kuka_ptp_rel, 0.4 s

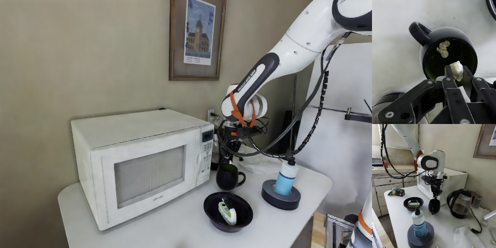R joints -4 9 -17 -136 4 145 -9, 475 -179 152, -1 0 -100, 26 96 0, 18. Camera 173 548 544, 59 -76 -28, -78 -62 4

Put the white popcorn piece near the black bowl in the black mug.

PTP_REL {A1 -0.91, A2 6.42, A3 1.34, A4 -0.13, A5 3.97, A6 6.21, A7 -2.91}
GRIP(18.3)
